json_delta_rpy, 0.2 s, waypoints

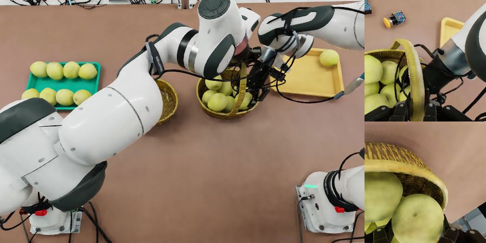R 352 -228 86, -61 42 -67, -75 -57 33, 70. L 405 -192 272, 19 -42 -89, -4 -91 42, 21. Camera -53 20 938, 35 1 -94, -1 -100 -1

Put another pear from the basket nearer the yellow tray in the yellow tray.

{"right": {"position": {"x": 21.3, "y": -16.9, "z": 38.0}, "rotation": {"roll": -0.9, "pitch": -0.5, "yaw": 0.4}, "grip": 0.34}, "left": {"rotation": {"roll": 0.0, "pitch": -0.1, "yaw": 0.1}, "grip": 0.00}}
